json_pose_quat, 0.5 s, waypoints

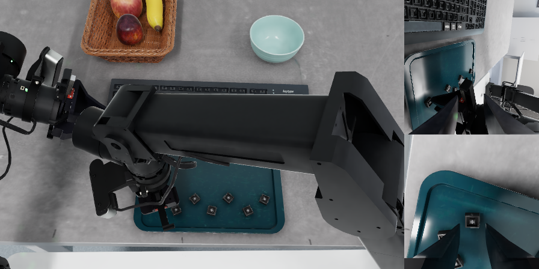R 174 78 36, 0 -2 -100, 95 30 0, 24. L 258 153 144, -1 -89 -46, 0 -46 89, 22. Camera -33 5 623, 48 0 -87, -1 -100 0
{"right": {"position": [0.174, 0.078, 0.036], "rotation": [0.006, 0.592, 0.806, -0.007], "gripper": 0.024}, "left": {"position": [0.258, 0.153, 0.144], "rotation": [0.521, 0.854, -0.001, -0.006], "gripper": 0.022}}

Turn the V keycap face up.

{"right": {"position": [0.174, 0.078, 0.018], "rotation": [0.004, 0.596, 0.803, -0.008], "gripper": 0.023}, "left": {"position": [0.258, 0.152, 0.144], "rotation": [0.521, 0.854, -0.002, -0.005]}}
